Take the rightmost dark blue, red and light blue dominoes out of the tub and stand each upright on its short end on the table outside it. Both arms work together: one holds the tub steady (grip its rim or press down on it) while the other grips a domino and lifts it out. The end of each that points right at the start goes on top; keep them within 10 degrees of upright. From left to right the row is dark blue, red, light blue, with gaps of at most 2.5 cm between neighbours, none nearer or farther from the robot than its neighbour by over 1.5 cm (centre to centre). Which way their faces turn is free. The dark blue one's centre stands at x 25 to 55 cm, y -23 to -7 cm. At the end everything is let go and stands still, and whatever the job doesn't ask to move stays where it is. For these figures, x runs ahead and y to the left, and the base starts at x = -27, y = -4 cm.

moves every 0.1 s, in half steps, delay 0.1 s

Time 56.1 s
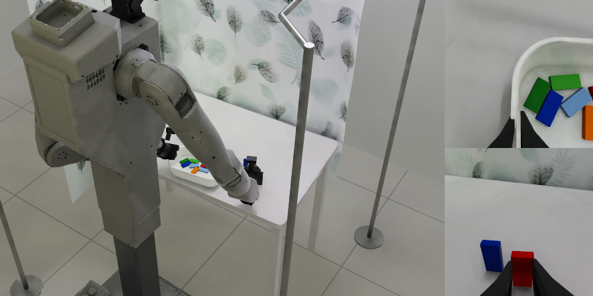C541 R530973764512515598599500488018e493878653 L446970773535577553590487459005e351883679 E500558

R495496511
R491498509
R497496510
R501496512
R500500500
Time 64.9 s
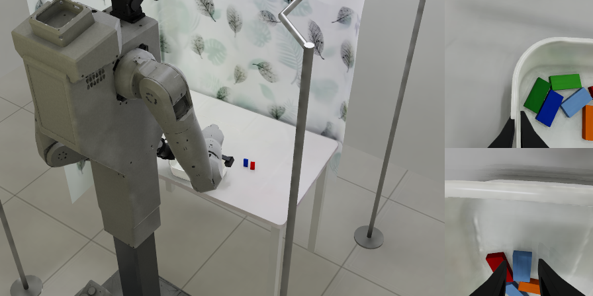C541 R483976759493599514462510408029e477883650 L446970773535577553590487459005e351883680 E500558

R496512501
R493512500
R494508502
R491504501
R490500503
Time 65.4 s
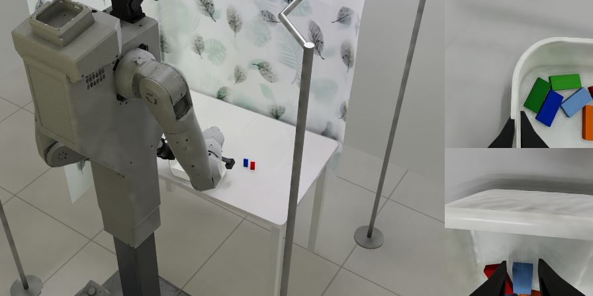C541 R483979758493599514462510408029e476883652 L446970773535577553590487459005e351883680 E500558

R485498506
R483498507
R481498508
R483498507
R488500504
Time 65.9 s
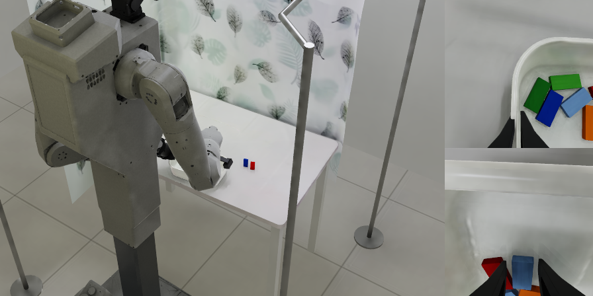C541 R480980759492599514462510408029e475883652 L446970773535577553590487459005e351883680 E500558

R492500503
R497500502500500500493
R498500501500500500493
R498500501500500500473
R497500502500500500478
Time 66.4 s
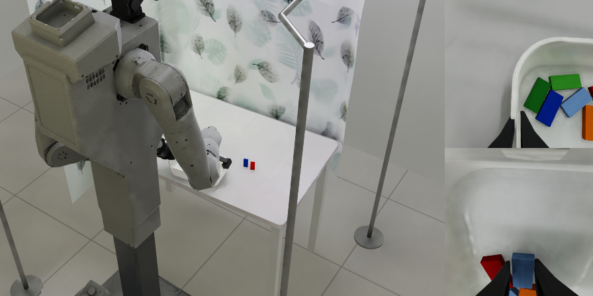C541 R479980760492599514461510408020e475883653 L446970773535577553590487459005e351883680 E500558

R497500502500500500483
R497498502500500500483
R497500500500500500483
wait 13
R498496501
hold
hold
hold
hold
hold
hold
hold
hold
R500488500
R500480500
R500470497
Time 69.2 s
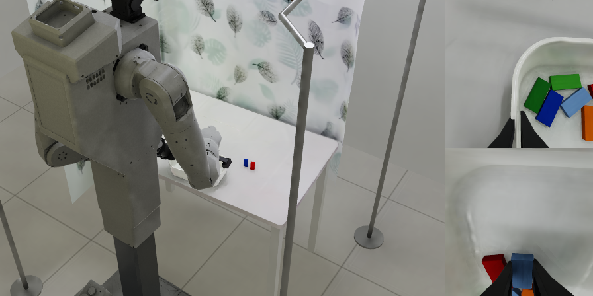C541 R479980761492599514461510408018e475883653 L446970773535577553590487459005e351883680 E500558

R499460498
R503462498511490495490
R510466497522482489490
R515468497523482488490
R509474486515484489490
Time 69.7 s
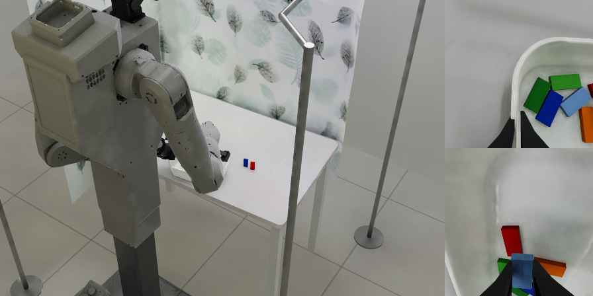C541 R478971763495597524469521407018e479883647 L446970773535577553590487459005e351883680 E500558

R505474489513484491490
R506470495517484490490
R510462497517484490490
R517460490515486489490
R519458489513486488490e545482463
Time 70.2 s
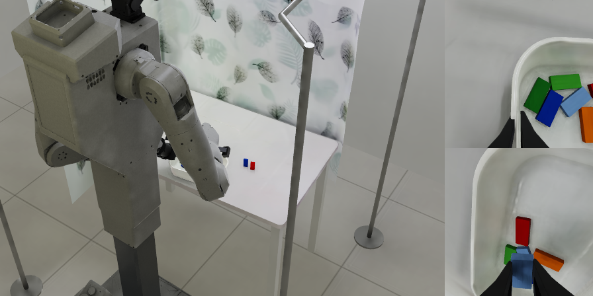C541 R479964762499593537484536408018e484882638 L446970773535577553590487459005e351883680 E500558

R519458492515486487490e548480463
R527460490515486487490
R540458494515486487490
R539460492515486487490
R536462489515486487490
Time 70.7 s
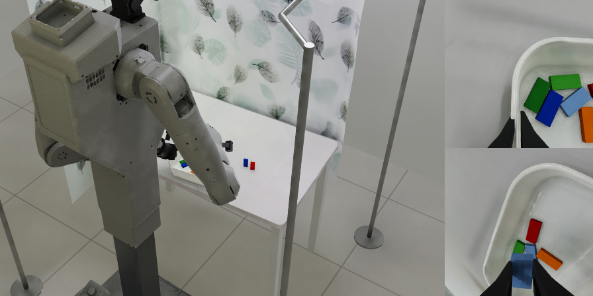C541 R483955760503587549500549413018e493879629 L446970773535577553590487459005e351883680 E500558

R537470486512486486490
R542478482512486486490
R544484483512488486490
R548484481511488485490
R546492482511488485490
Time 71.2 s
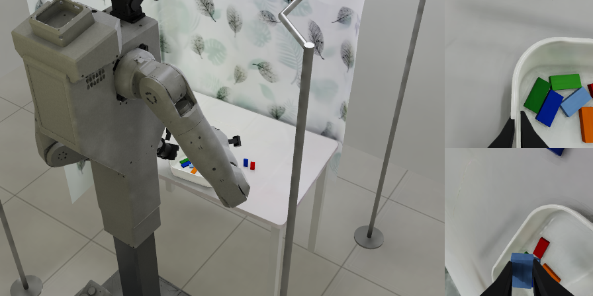C541 R493949759507579561516559421018e501874622 L446970773535577553590487459005e351883680 E500558

R547496483511486485490
R548500485511488485490
R550500484511488485490
R551506485509488486490
R547508486509488486490
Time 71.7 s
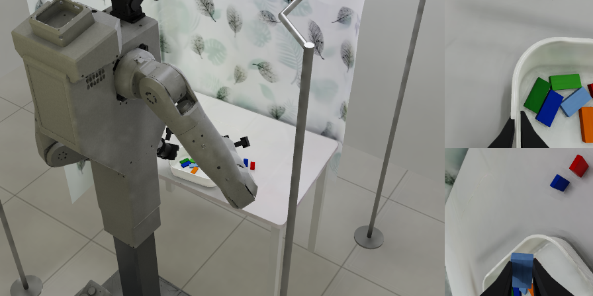C541 R502948756509570571532565431018e507870617 L446970773535577553590487459005e351883680 E500558

R546510489508490484490
R546506492510490483490
R557512494514486478490
R569520490517482473490e505492496
R571526489517484468490e501496502
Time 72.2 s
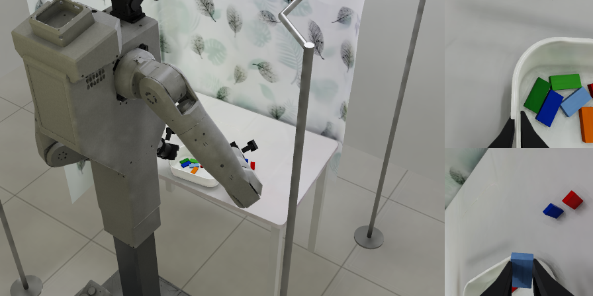C541 R512952754510560580551566445018e510868615 L446970773535577553590487459005e351883680 E500558

R563526492515486469490
R545526495515484472490
R542522500515484472490
R540514508515488469490
R537512510515488469490
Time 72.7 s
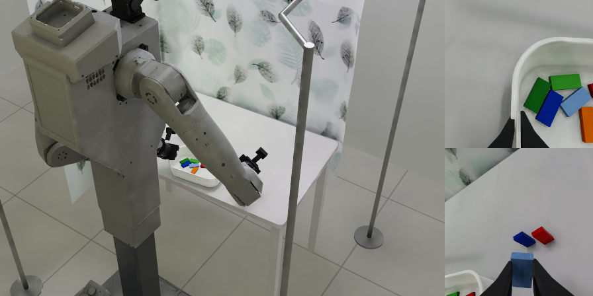C541 R526959752512545589574556462018e510868618 L446970773535577553590487459005e351883680 E500558

R527510510513488471490
R524512510512490472490
R523510511512490472490
R521510512510490473490
R518506514510492473490
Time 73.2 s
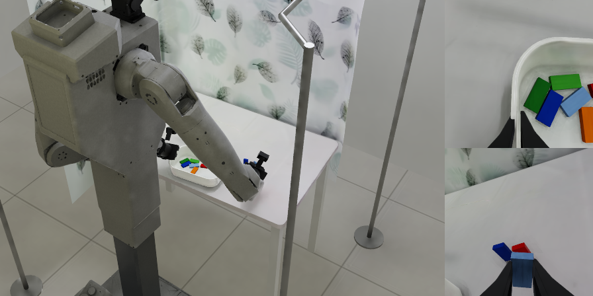C541 R532964753512531594590537476018e508871625 L446970773535577553590487459005e351883680 E500558

R518506514510494473490e480512537
R515506514510494473490
R511508515509494474490
R510508517509494474490
R514504522509496474490
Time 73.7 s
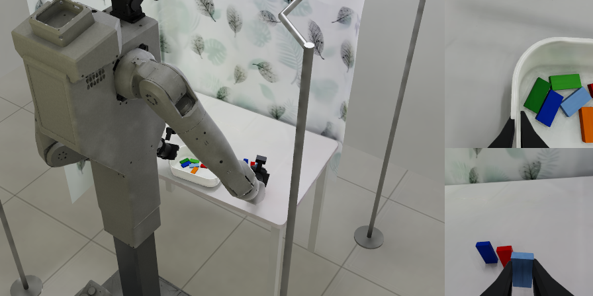C541 R535967754512521597598516485018e504874634 L446970773535577553590487459005e351883680 E500558

R508500519506498484490
R504498516503500488490
R503500515503500488490e475508530
R509502513503500488490e472508533
R503506510504502495490
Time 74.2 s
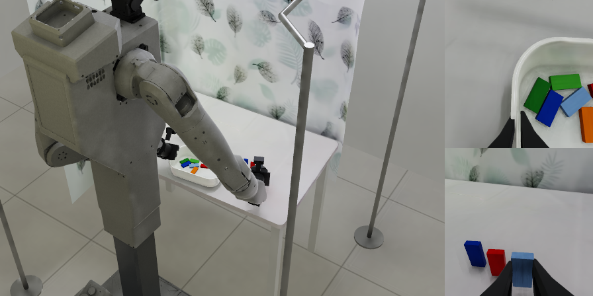C541 R537968758513515598599501487018e500876643 L446970773535577553590487459005e351883679 E500558

R491512504
R498510504
R502502503
R508494504
R506488505
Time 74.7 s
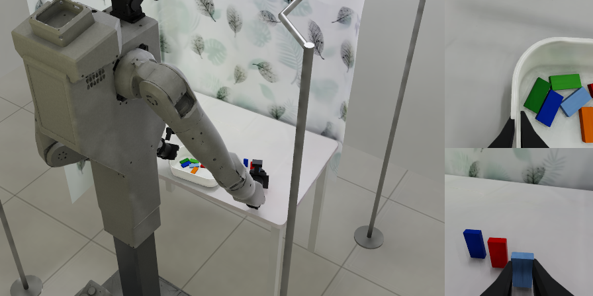C541 R535973757512515598599500488018e496877648 L446970773535577553590487459005e351883679 E500558

R508490504
R507492503
R507492503
R508490504
R507492503
R507492503
R507492503
R508492501
R508492501
R508492501
R507492503
R508494501
R507494500
R506494501
R504494502
R506494501
R504492502
R504492502
R506494501
R504496499
R504496499
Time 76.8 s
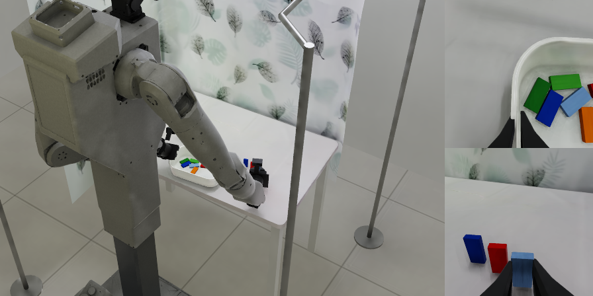C541 R535972758512514598599500488018e496877649 L446970773535577553590487459005e351883679 E500558

R504494502
R505498504
R506504505
R509508506
R501506512
R499502513
R500500500
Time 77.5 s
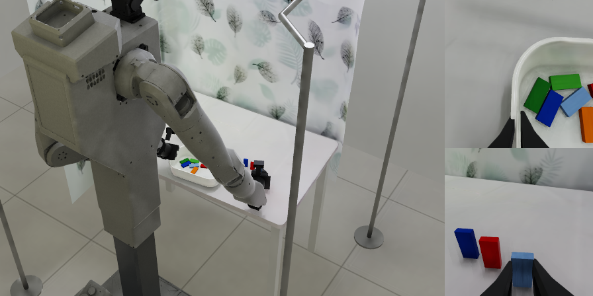C541 R537974758512514598599499488018e494877654 L446970773535577553590487459005e351883679 E500558

R500500500
hold
hold
hold
hold
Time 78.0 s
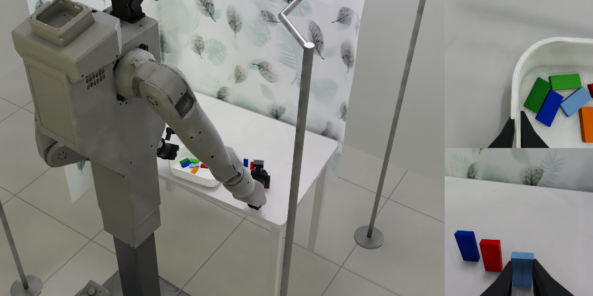C541 R537974759512513598599499488018e493877656 L446970773535577553590487459005e351883679 E500558

R502500499 L500498500500500500511
R500502500 L500496500500500500511
R500502500500500500514 L502496499500500500522
R498500501498500501507 L503496500500500500516
R500498500498500501511 L503490500500500500514
R499496498 L500484497499500498507
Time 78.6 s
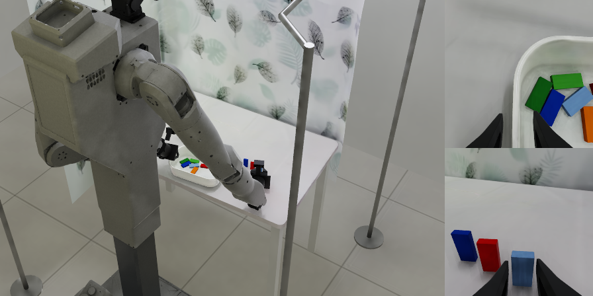C541 R537974760513514598599500487026e492877658 L445970773534578553590488459029e351883679 E500558

R502496489 L499472496
R503494483 L501460494
R504492468 L493452487502500499506
R500490458 L489444485502500499506
R492482451e516500405 L488442484499500498509
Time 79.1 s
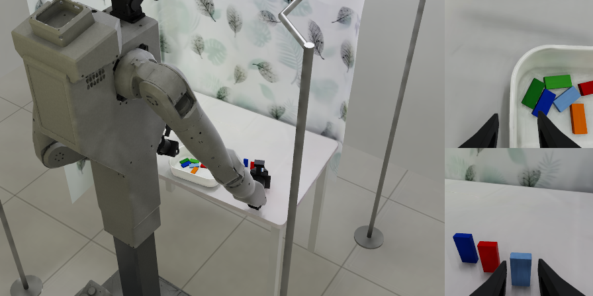C541 R538972757513513598599501486028e494877651 L445962772535577553590488458037e349882677 E500558

R487478448e511498399 L490442483499500498507
R478470452500500500507 L492450486499498498509
R468468459497498500507 L492458486500498497506
R480466475499498498512 L496472491
R487474485500498500509 L495482494
